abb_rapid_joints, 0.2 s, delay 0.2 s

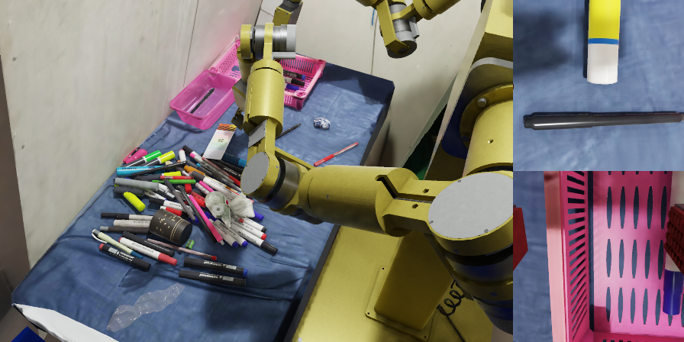R joints -52 92 -125 95 21 -112 -136, 550 -253 92, 21 13 -97, 1 -99 -14, 66. L joints -140 -109 156 -63 -40 74 -50, 507 -85 71, 13 -42 -90, -34 -87 35, 82. Camera 119 747 865, 29 -61 -74, -91 -43 0
T_ROB_R: MoveAbsJ [-51.8,92.0,-125.4,95.4,21.1,-112.1,-136.0], vmax, fine, tool0;
T_ROB_R: g_MoveTo 66.2;
T_ROB_L: MoveAbsJ [-140.0,-109.1,155.9,-62.9,-40.4,74.3,-50.2], vmax, fine, tool0;
T_ROB_L: g_MoveTo 81.7;

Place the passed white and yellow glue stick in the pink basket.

T_ROB_R: g_MoveTo 67.7;
T_ROB_L: MoveAbsJ [-139.8,-110.5,157.3,-61.5,-39.0,73.9,-49.4], vmax, fine, tool0;
T_ROB_L: g_MoveTo 83.0;
